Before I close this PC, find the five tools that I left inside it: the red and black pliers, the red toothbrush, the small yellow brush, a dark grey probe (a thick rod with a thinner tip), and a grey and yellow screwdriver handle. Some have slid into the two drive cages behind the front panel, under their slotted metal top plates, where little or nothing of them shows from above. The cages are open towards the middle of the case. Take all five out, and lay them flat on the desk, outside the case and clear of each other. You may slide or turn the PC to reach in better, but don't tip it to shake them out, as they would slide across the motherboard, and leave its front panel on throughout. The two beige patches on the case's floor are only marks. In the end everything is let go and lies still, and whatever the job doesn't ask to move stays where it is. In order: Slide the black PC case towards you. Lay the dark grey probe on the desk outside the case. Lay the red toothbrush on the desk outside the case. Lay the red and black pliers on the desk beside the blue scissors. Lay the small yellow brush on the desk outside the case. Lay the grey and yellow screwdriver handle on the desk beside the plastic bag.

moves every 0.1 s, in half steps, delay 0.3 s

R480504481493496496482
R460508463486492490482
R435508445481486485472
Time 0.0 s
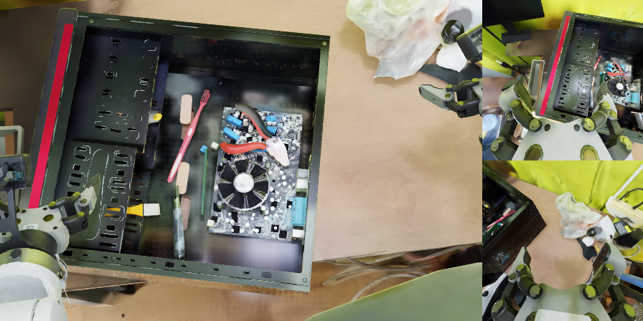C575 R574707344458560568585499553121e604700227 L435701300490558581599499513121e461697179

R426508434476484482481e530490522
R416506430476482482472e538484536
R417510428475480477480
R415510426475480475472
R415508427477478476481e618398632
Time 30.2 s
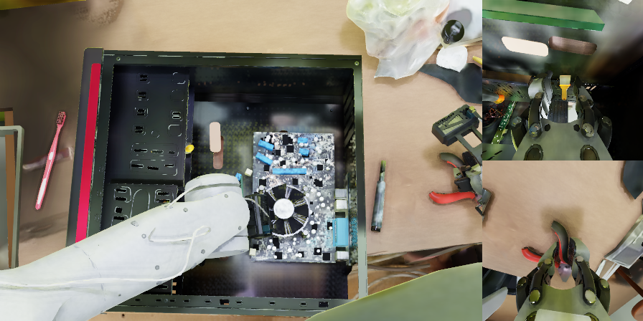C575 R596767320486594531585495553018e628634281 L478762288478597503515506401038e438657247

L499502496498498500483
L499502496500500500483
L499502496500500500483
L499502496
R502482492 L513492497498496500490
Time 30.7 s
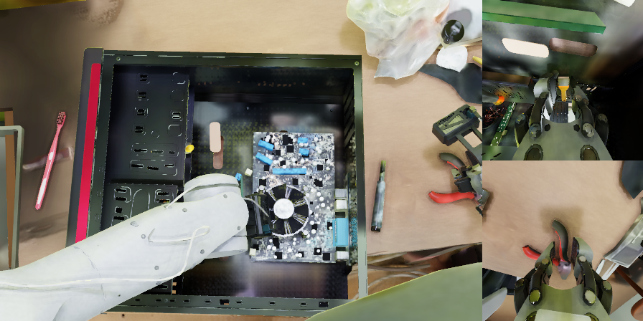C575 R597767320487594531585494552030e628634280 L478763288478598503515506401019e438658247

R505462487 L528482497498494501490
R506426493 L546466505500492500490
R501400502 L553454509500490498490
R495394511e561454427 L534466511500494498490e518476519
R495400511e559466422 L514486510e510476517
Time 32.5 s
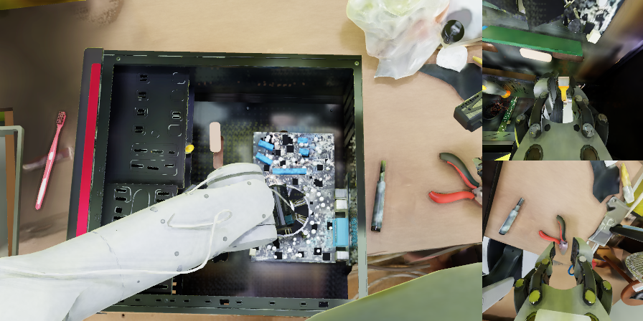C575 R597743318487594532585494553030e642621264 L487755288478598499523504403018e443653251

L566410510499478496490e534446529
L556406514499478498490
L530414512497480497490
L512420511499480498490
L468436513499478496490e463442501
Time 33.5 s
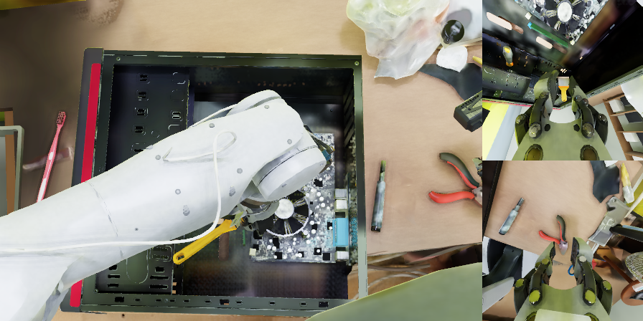C575 R597743318487594532585494553030e642621264 L498720291488599488556497417018e443634256

R424456508507478504507 L385490509501480494490e431460454
R413448509509474504500 L378490511503480497490
R401442508511470507500 L378496509501480494490
R399442508509470506500 L381500508501478494490
R395442507508468508500 L380506510501476494490e459488457
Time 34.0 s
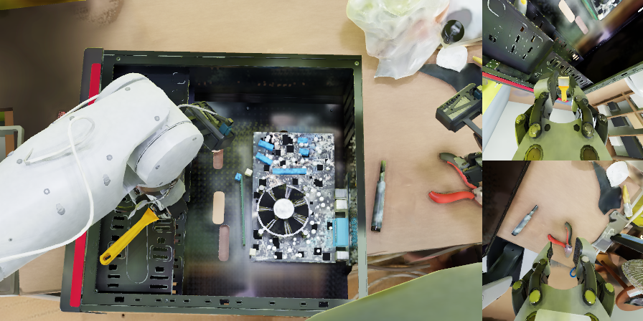C575 R587737319482592533579494561040e640619266 L469716294496599488569495428018e423627245

R395446507508468508500e476488523 L381512508501478494490e466490461
R393454507508468508500e472494528 L384526510503476497490
R390458504508468508500 L393538509503474497490
R387474505508468510500 L413568503501474496490
R387486507508468510500 L429590503501474496490
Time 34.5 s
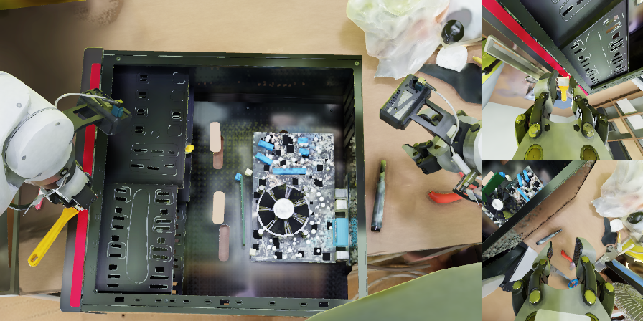C575 R564724321468588534563493577040e635614271 L443716296503599490579492440018e412624235

R389512506508468510500 L453610499501476496490
R388528503508466510500e428534556 L467616500501476496490
R393546500504468509500e427550554 L482618498499478498490
R393552500503470511500 L490616498499480498490
R397558501504470509500 L501600496500484500490e534574511
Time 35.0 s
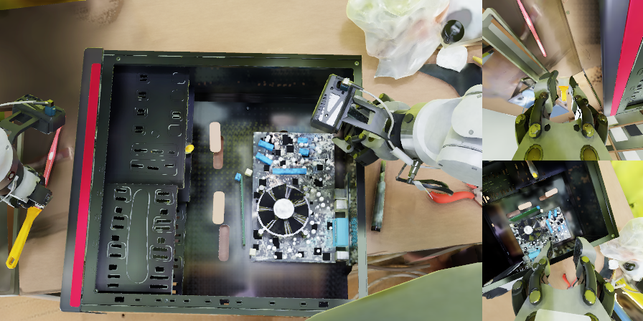C575 R532718323449581529537491592040e620614283 L423736300509599496591490460018e411635233

R399562502504470509500 L501584494500488500490e533566506
R401562502501472511500 L505560497499492498490
R403562501501474511500e422580516 L499544494
R413554501501476511500e430576507 L499536496
R422548499500480510500 L499534496
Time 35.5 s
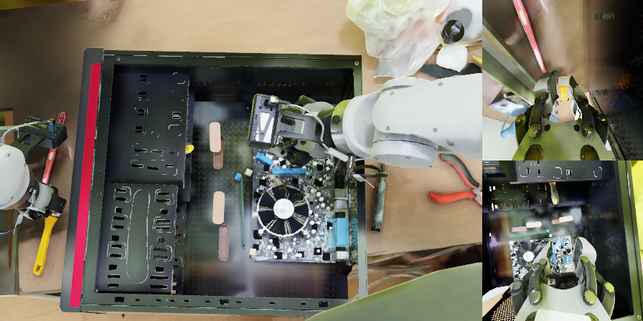C575 R507731324435574516512489599040e600627294 L422759301511599499596489474018e419651236

R438538499501484506500 L499526494
R449532498501488504500 L498520493
R471518499500494502500 L496512493
R488506497 L498508493
R494500499 L498506493
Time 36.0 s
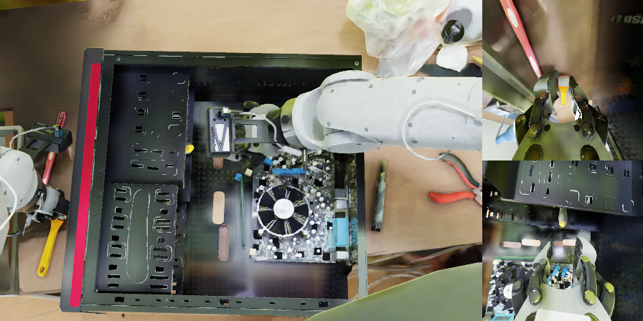C575 R488742325427568504494488599040e584642296 L422766301511599498596489475018e425656239

R496500499 L498506493
R496500499 L498506493
L498506493
L499504494
hold
hold
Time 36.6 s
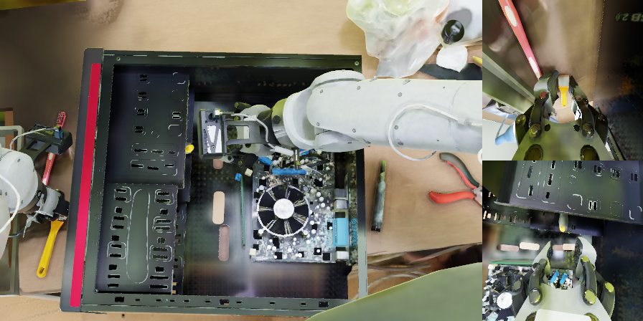C575 R486744325427568503493488599040e581644295 L422767301511599498596489475018e426657239

hold
hold
hold
hold
hold
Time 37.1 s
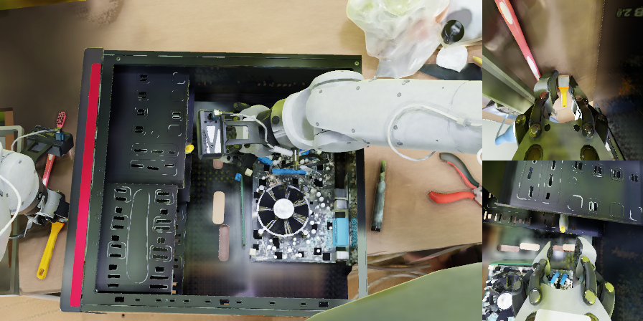C575 R486744325427568503493488599040e580645295 L422768300511599498596489475018e426657239

R471510499
R445520499
R439534495
R451546498
R469544501
R477536501
R485522501
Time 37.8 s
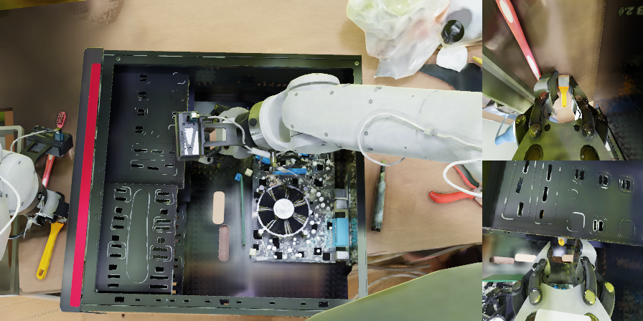C575 R478747325427568503493488599040e573649293 L422768300511599498596489475018e426657239

R490512500
R494504501500498502460 L500500502500500500516
R498502500500498502460 L500500502500500500516
R500502500500500500473 L500500500500502500513
R500502498500500498481
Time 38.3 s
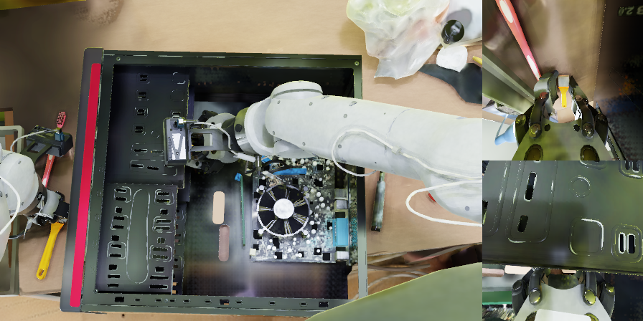C575 R472755325426568502493489599034e565658289 L421768300511599498596489475019e426657239

R500502498500500498481
R500502498500500500481
hold
R518492500501502496490 L498480501
R535480500501504494490 L496460501
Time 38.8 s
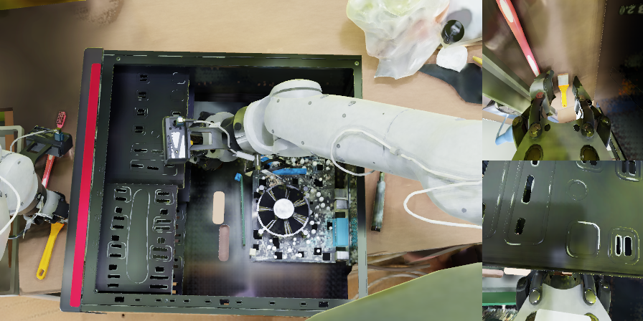C575 R472755326426568502493489599019e565658288 L421768300511599498596489474033e426657239

R554464507502508492490e567452529 L491422504
R565456514502510490490e578448527 L491398504
R539466510501506496490 L492392508
R513482507 L492402506
R501496502 L497442505e476478480
R501498504 L499478504e491500487
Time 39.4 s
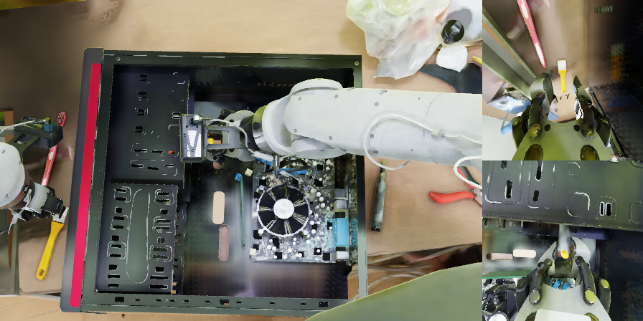C575 R482749326431572506497488599019e576650293 L420753300511599497596489474033e416648235

R501496504
R501496504 L499502496
L497500497
L497500497
hold
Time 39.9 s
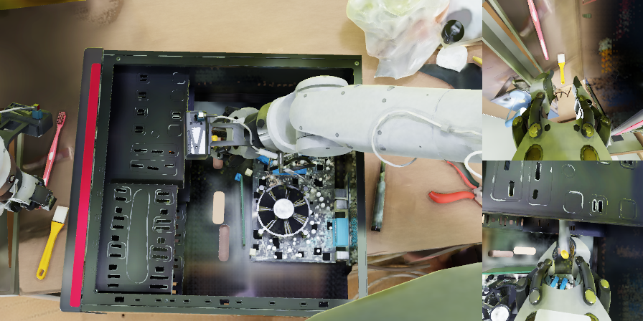C575 R483748326431572507497488599019e578648294 L420743301511599498596489474033e412643232

hold
hold
R526484502501504496490
R552466505502508490490
R580448510501512488490
R594438511501514488490
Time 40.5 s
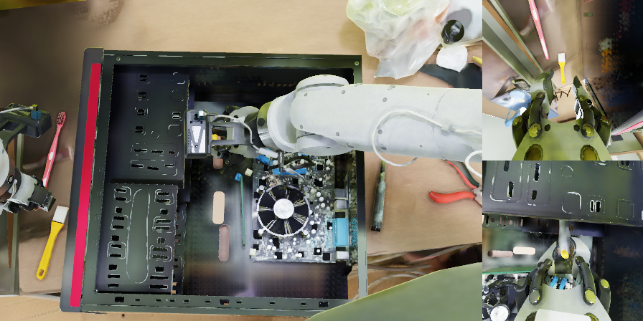C575 R484747326431572507497487599019e579647294 L420743300511599498596489474033e412643232

R601436515502516490490
R602434513502516492490e606454481
R604436511501516496490e613466468
R601432515500518502490
R603438515501520504490
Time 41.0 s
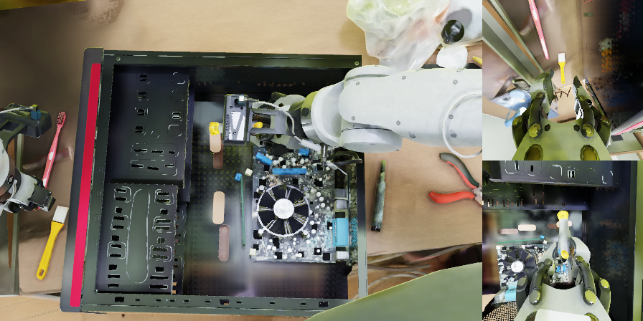C575 R504734328440579516507486599019e597633294 L420743300511599498596489474033e412643232

R608444514501518506490
R613456511501518506490
R616460514502520507490e606514413
R619476511502520509490e597528407
R620488515501522511490
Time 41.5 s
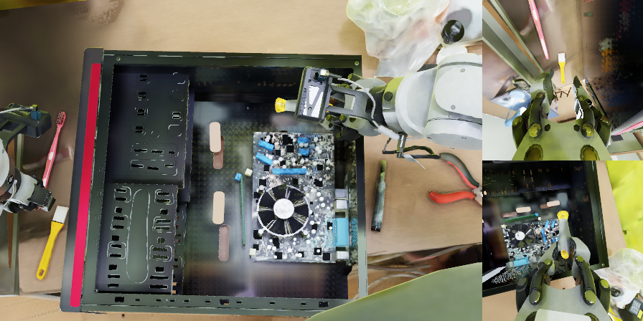C575 R527720330441578524520485597019e622626285 L420743300511599498596489474033e412643232

R608516512502522509490
R594536511502522507490
R576572510499520504490
R561600511499518504490
R544620505498514501490
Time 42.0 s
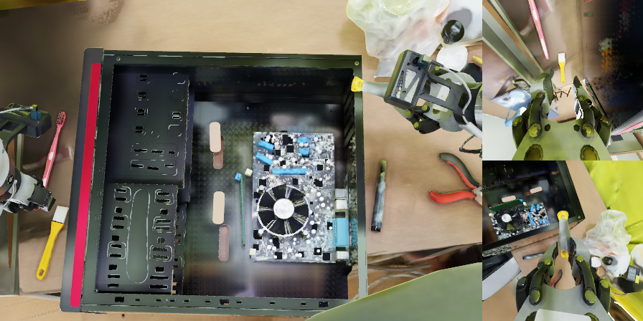C575 R554715334441572536536484592019e643630264 L420743300511599498596489474033e412643232

R533628500496512499490e464540547
R521628499496510499490e457554547
R515624498498512501490
R511610497498508500490
R507596496498506500490
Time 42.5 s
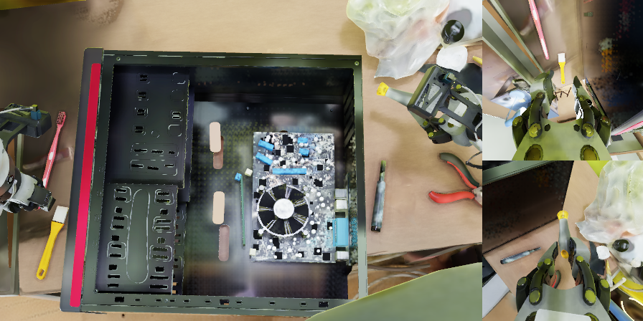C575 R568736339443568546551484585019e640636268 L420743300511599498596489474033e412643232

R504574499
R503562495498502500490
R501540496
R499524496
R499510498e499512496
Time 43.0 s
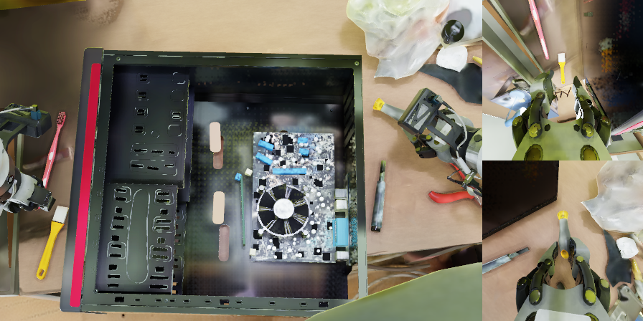C575 R571761340446567551558486580019e629649276 L420743300511599498596489474033e412643232

R499506498e503508495
R502504499
R505504497
R504504499
R502504499
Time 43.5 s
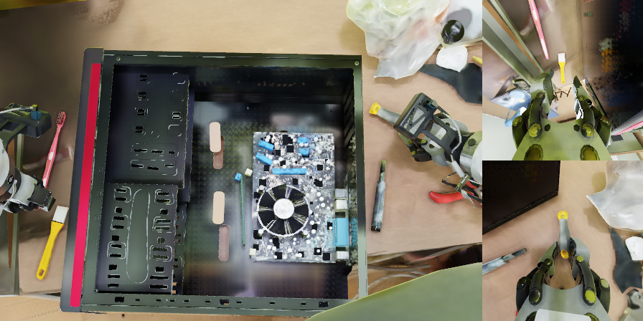C575 R570765340446567551558486580019e627653277 L420743300511599498596489474033e412643232

hold
hold
hold
R500500500500500500522
R500500500500500500522
R500500500500500500518
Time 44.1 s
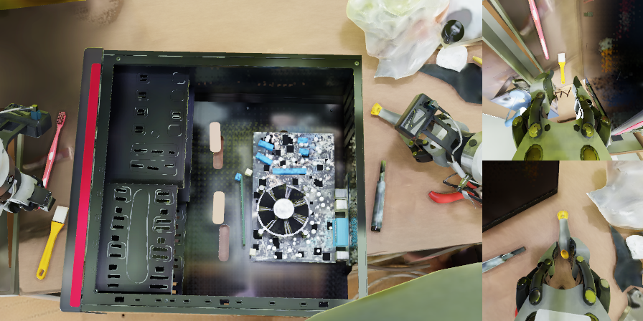C575 R571765339446567551558486580019e627653277 L420743300511599498596489474033e412643232

hold
hold
hold
hold
R511488490
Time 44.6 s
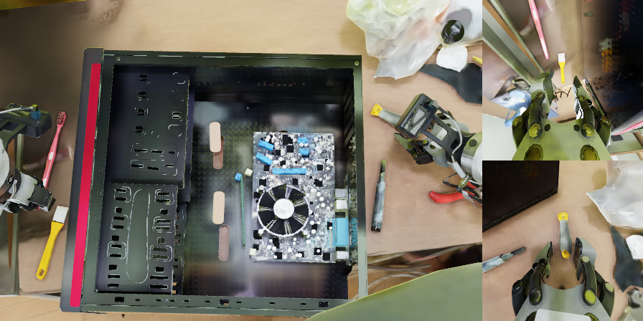C575 R571765339446567551558486580040e627653277 L420743300511599498596489474033e412643232

R522474479
R520438484
R511408497
R502388507
R502388507
R501404504
R501418506e538484448
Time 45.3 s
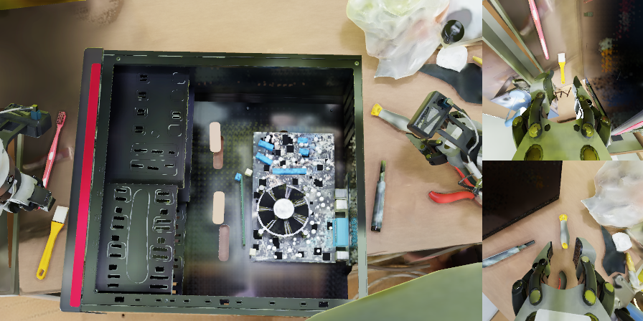C575 R573752336447568550557486581040e636645271 L420743300511599498596489474033e412643232

R499454504e521496466
R503482503
R503502497
hold
hold
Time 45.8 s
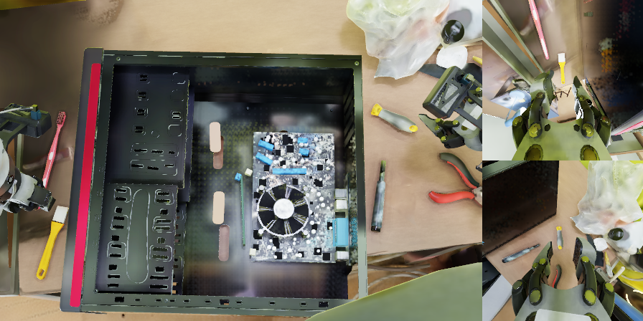C575 R573734337446567551558486580040e645638260 L420743300511599498596489474033e412643232

hold
hold
hold
hold
hold
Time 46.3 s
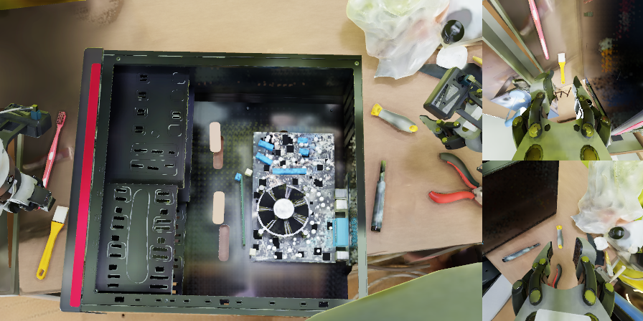C575 R573735337446567551558486580040e645638260 L420743300511599498596489474033e412643232

hold
hold
hold
hold
hold
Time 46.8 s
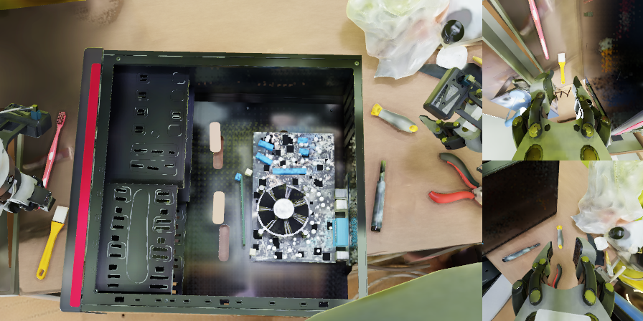C575 R573735337446567551558486580040e645638260 L420743300511599498596489474033e412643232

hold
hold
hold
hold
hold
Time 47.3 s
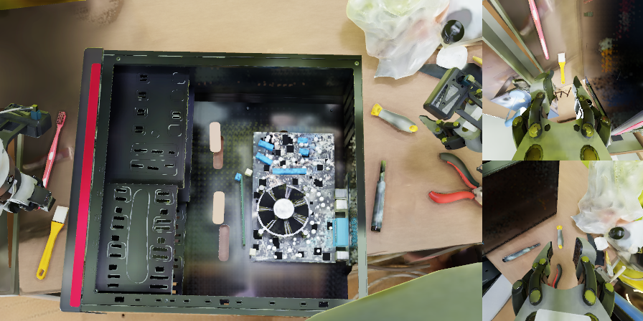C575 R573735337446567551558486580040e645638260 L420743300511599498596489474033e412643232

done
